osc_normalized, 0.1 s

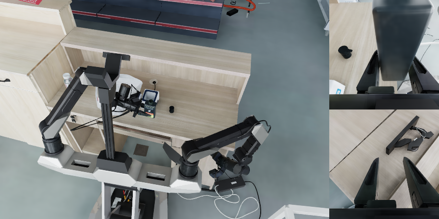R 157 -465 -59, 58 59 -56, 7 65 76, 35. L 255 -87 138, -6 -96 -28, -100 6 1, 36. Camera -519 -312 1112, 63 11 -77, 18 -98 0

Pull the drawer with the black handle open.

[0.045, 0.023, -0.028, 0.003, 0.002, -0.004, 0.34, 0.000, 0.000, 0.000, 0.000, 0.000, 0.000, 1.00]
